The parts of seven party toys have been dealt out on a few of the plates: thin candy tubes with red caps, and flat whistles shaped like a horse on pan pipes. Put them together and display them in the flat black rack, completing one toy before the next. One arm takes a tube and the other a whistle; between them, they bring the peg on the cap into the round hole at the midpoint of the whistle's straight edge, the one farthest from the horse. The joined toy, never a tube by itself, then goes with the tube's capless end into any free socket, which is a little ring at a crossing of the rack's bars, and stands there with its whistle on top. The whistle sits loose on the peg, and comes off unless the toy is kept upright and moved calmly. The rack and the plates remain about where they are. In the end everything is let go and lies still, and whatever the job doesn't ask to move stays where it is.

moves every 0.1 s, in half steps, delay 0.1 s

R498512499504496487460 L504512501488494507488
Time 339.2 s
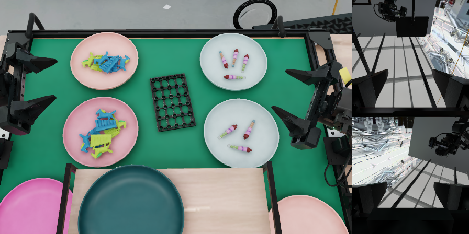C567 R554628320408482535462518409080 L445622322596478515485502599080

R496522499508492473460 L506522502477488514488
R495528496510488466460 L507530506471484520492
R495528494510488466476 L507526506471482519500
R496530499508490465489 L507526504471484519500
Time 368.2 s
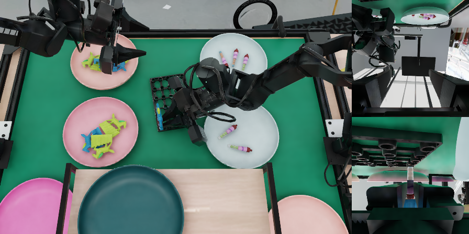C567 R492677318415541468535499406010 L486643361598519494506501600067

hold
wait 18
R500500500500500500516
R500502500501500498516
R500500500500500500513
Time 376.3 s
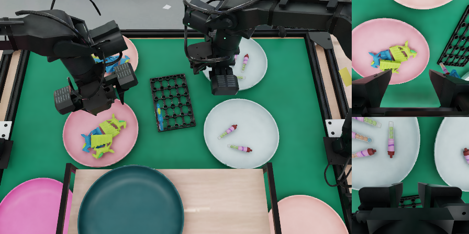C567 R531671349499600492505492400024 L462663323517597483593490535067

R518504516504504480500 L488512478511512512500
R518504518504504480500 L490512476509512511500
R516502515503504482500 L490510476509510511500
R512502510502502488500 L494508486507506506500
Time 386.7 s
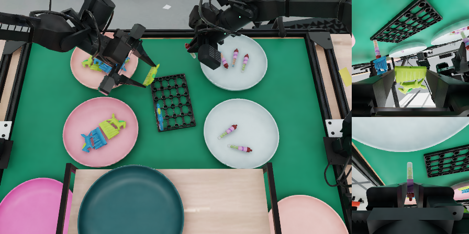C567 R511668370434575498495493400010 L489657346585544470543476587054

R479496487501496519492 L519488520488488486490
R477496485502496520492 L519488520488488486490
R480498483503494518492 L516488522486486485490
R480498483503494518492 L517486520486488483490
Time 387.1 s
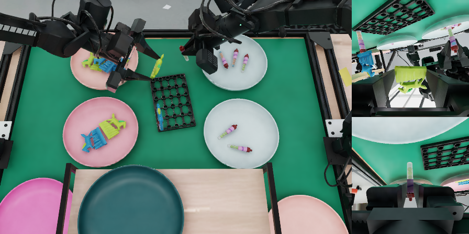C567 R506668367425566497499494400010 L492655350591532475532481593054

R481496486502494515492 L515486519486488485490
R485498487502496513492 L516488517489490486490
R487498488502496513492 L514488515489490488490
R487500488501496511492 L512492514491492489490
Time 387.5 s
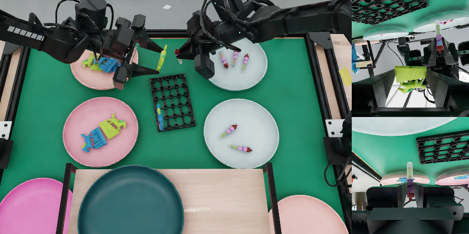C567 R503667364419558496502496400010 L496653354596521480523486596054

R489498488502496509492 L509492513490492491490
R491496489502496509492 L509490511492494491490
R493498489502498509492 L510490509494494492490
R492498491500498506492 L508492509494494492490
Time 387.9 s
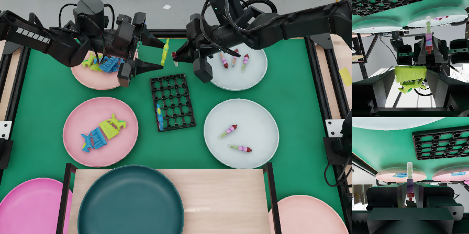C567 R501666362415553495505498400010 L497651356598514484518490598054

R492498493502498507492 L508492509494494492490
R493498494500498506492 L506494508495496494490
R495498494501498504492 L505496506495496496490
R498496493501498504492 L505494504497496497490
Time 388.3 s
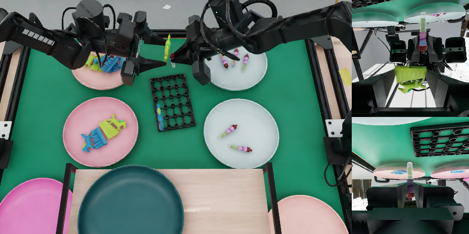C567 R499666361413550494506498400010 L499650357599510486514492599054

R496496493501498504492 L503494503495496494490
R498498493501498504492 L503492505495496494490
R495494494501498504492 L503492505495496494490
R496496493503496505492 L505492506497496497490
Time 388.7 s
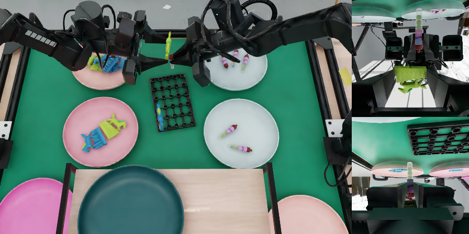C567 R499666360412547493507500400010 L499649358599506489511495599054

R497496495502498507492 L505492506495496496490
R498498493501498504492 L505492506495496494490
R498496493501498504492 L503492503495496494490
R498496493501496504492 L503492503497496495490
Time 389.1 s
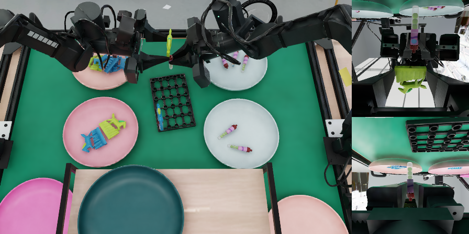C567 R498665359411544492509501400010 L500647359600503492508498600054

R497496495 L503492505497496495490
R497496497 L501496502
hold
hold
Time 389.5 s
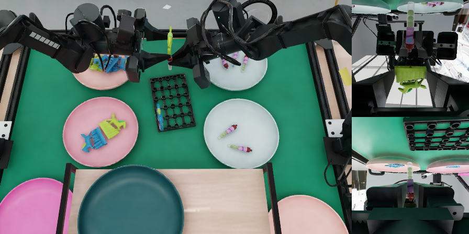C567 R498664358410543491510501401010 L501646360600501494506499600054

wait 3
R501492498
R501484498499500502492
R500478500
R500478500498500501492
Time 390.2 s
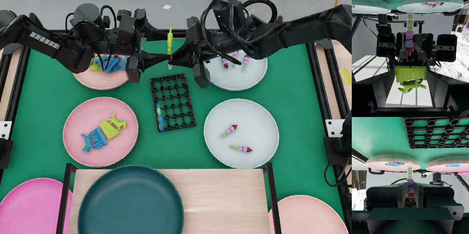C567 R498662358410542491510501401010 L501647360600501494506499600054

R500476500
R501478498
R501484498
R501488498
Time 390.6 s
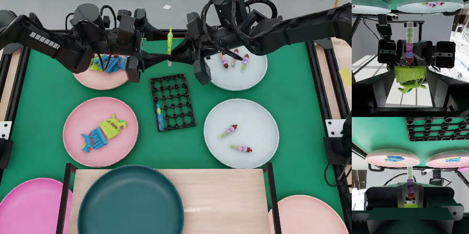C567 R498658358410542491510500401010 L501647360600501494506499600054

R496492499
R495496503
R496496505
R502498507
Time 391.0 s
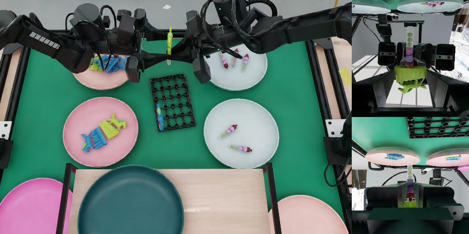C567 R497657358410542491510500401010 L501646360600501494506499600054

R505498504
R508498500
R506498495
R502498492
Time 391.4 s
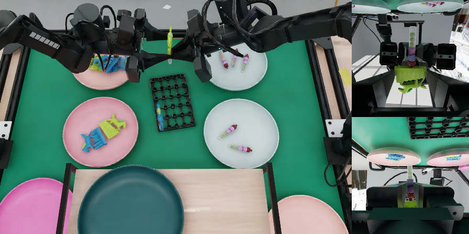C567 R498658359410542491510500400010 L501646360600501494506499600054

R498496493
R495498494
R494496498
R497494503
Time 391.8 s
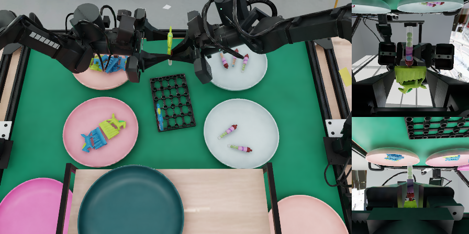C567 R498657358410542491510500401010 L501646360600501494506499600054

R498492506
R501492504
R501490502
R501492498
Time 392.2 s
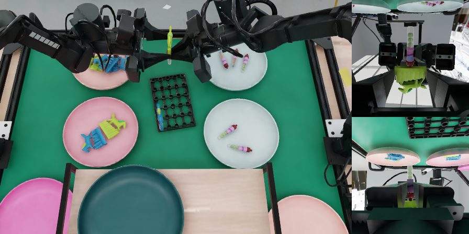C567 R498657358410542491510500400010 L501646360600501494506499600054

R501494498
R500496500
hold
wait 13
L501500498500500500515
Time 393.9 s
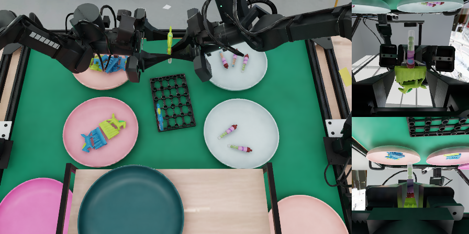C567 R498656358410542491510500400010 L501646360600501494506499600054

L500500500500500500515
L500500500500500500513
hold
hold
